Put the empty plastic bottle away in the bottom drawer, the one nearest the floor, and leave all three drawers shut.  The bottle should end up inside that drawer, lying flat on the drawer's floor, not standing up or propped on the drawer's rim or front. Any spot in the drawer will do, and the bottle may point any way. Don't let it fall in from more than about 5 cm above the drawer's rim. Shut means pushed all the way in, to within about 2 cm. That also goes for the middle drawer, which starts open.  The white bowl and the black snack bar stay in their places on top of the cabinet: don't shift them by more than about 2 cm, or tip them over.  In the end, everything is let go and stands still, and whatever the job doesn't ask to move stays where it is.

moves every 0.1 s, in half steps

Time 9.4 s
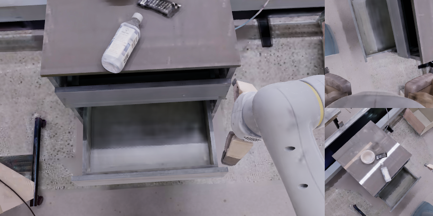C568 R539671309479595524481521404169e553630201

R497516497503494497460
R493530496504490496460
R490554487509482492460
R486572483513474490460
R484594474514468486460
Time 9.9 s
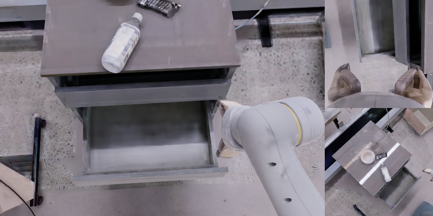C568 R536684308480594529500529404100e552629194

R479608473517464483460
R478616471517462481460
R479618470516462479460
R479618470516462479460
R478618471516462479460
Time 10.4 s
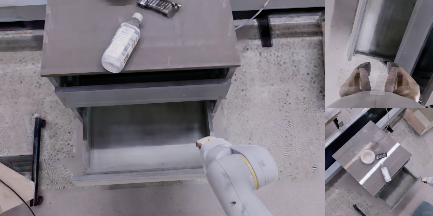C568 R530714303484591538539541418023e549629184

R478620471515462478469
R477620470515460478486
R475620471515460475500
R475622471515462475500
R470624471512460475500
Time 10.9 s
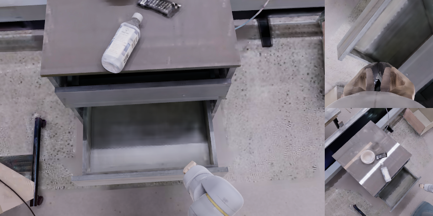C568 R525741298489588547569541441000e548628186

R474614473509464475500
R476576481505476485500
R479574481505478485500
R486558488507482487500
R482586478506474483500
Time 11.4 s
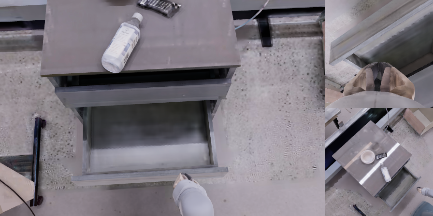C568 R520763294492584553589530465000e551633204

R479612478510470476500
R468638470509466475500
R464644471506468475500
R460648475503470477500
R452648482502472482500
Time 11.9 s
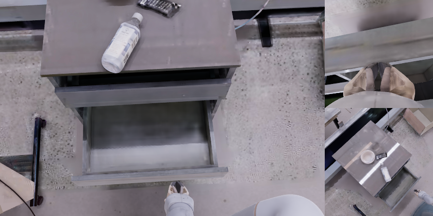C568 R514793292497578562599509492000e561656245

R457646483500476483500
R463628491498482486500
R469608502497486489500
R481566515500492494500
R490540518
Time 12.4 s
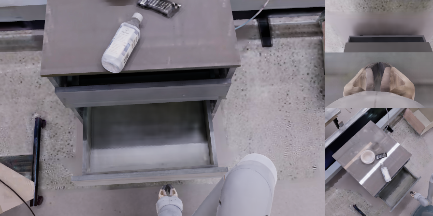C568 R508817294497578563600500505000e555687279

R497516514
R498506504
hold
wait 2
R495500515
R494500528501498499500
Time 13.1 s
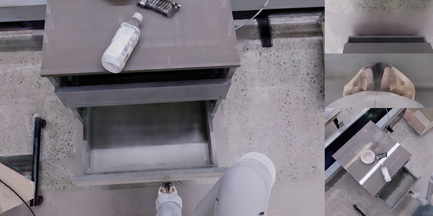C568 R507819297497578563600499505000e554688280

R495496544504498499500
R496498551506500500500
R497494572508500500500
R495494588511500500500
R494492595513502502500
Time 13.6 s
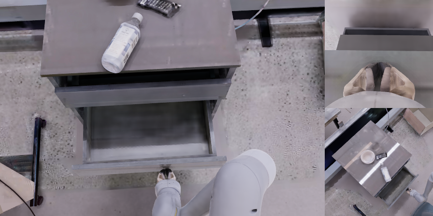C568 R506819312496575566600499506000e552686282

R494494595511502500500
R494496592511500500500
R494496592511500500500
R494496592511500500500
R494496592511500500500
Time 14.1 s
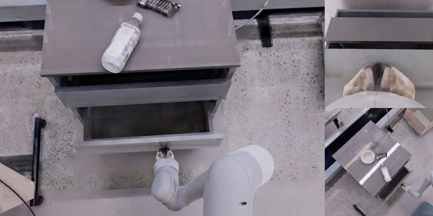C568 R505819335496569573600499506000e550688285

R492496590511502500500
R492496590511502500500
R492496588511500500500
R494496586511500500500
R496496565508500500500
